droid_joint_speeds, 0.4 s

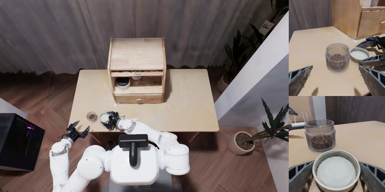R joints -63 -87 17 -65 28 4 1, 393 266 14, 42 84 -35, 89 -45 0, 78. L joints 136 -53 -121 -94 -33 -5 -46, 316 406 81, 83 -40 -39, -44 -90 0, 86. Camera -120 -49 1350, 46 -1 -89, -3 -100 -1

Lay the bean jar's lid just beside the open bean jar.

[-0.03, 0.12, 0.01, -0.20, 0.01, 0.07, -0.03, 0.00, 0.00, 0.00, 0.00, 0.00, 0.00, 0.00, 0.00, 0.00]
